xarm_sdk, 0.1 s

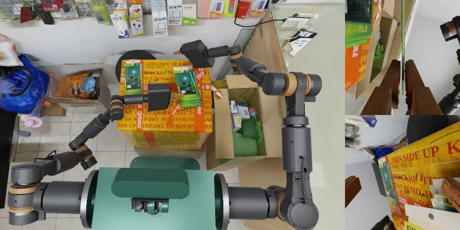R 631 -71 93, 23 74 -63, -19 -60 -78, 72. L 425 -75 114, 18 -97 -16, 28 -11 96, 4. Camera 30 -41 1020, 32 0 -95, 3 -100 1
right.set_servo_cartesian([630.9, -70.5, 93.4, -128.8, 0.0, -17.2])
right.set_gripper_position(850)
left.set_servo_cartesian([425.0, -75.2, 113.8, 99.5, 14.4, 12.9])
left.set_gripper_position(45)

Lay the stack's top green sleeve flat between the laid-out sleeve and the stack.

right.set_servo_cartesian([630.9, -70.6, 100.2, -129.1, 0.2, -17.0])
left.set_servo_cartesian([423.2, -69.0, 125.1, 99.5, 13.9, 13.2])
left.set_gripper_position(0)
